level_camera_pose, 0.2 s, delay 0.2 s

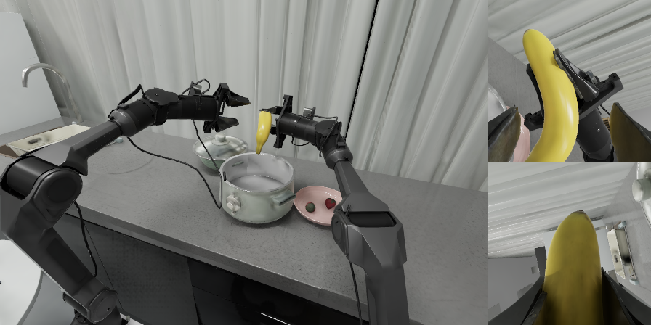R 65 231 694, -69 1 72, -15 97 -16, 34. L -14 192 624, 85 21 48, 39 -87 -32, 68. Camera 517, 0 49 87, 100 0 0
R516558424431501572485597484034 L496548406585521548539413468068

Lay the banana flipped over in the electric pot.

R516556423428493569472594481027 L500549402590518540530408474067
